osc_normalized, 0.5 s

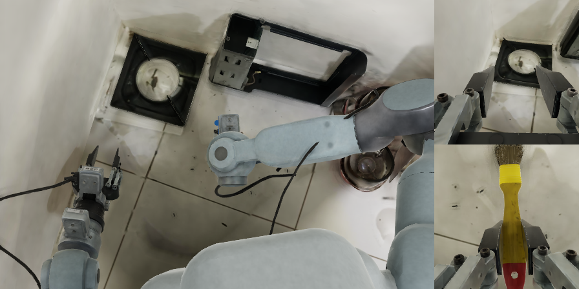R 309 -19 100, 9 -2 -100, -13 -99 1, 18. L 348 239 292, 84 -22 -50, -25 -97 0, 42. Camera 106 40 1459, 19 -3 -98, -15 -99 0

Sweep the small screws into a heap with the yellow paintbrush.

[-0.053, -0.018, 0.113, -0.005, 0.003, 0.083, 1.00, 0.000, 0.000, 0.000, 0.000, 0.000, 0.000, 0.16]
